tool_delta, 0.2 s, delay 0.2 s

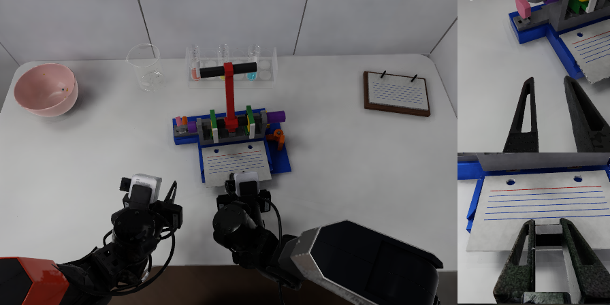R 22 646 271, -12 35 93, 99 -1 13, 19. L -123 590 230, 21 35 91, 97 0 -23, 24. Camera 696, 0 89 46, 100 0 0

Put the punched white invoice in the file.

R515517464498500501488 L500500500500500500500
